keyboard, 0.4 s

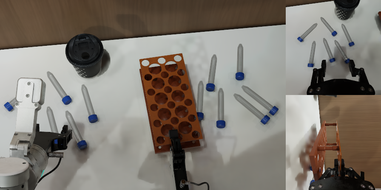R 65 876 309, -11 2 99, 0 -100 2, 4. L -186 820 300, 2 76 65, 100 1 -4, 51. Camera 970, 0 91 42, 100 0 0

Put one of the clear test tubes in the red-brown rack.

R> x4 L> x1
